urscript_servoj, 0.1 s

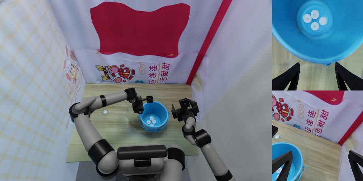R joints -153 120 -125 -142 78 40 11, 281 -246 429, 93 6 -35, 17 -94 29, 89. L joints -84 32 -78 -108 51 58 -41, 356 -25 217, -12 -26 -96, -99 -5 14, 56. Camera -106 23 1179, 54 -2 -84, -5 -100 -1
servoj([-2.6653, 2.0916, -2.1881, -2.4791, 1.3648, 0.6975, 0.1974]) # right
rq_move(2) # right
servoj([-1.4581, 0.5575, -1.3543, -1.8917, 0.8884, 1.0078, -0.7077]) # left
rq_move(96) # left

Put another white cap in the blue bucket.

servoj([-1.4568, 0.6422, -1.3906, -1.9015, 0.8388, 0.9520, -0.7366]) # left
rq_move(94) # left
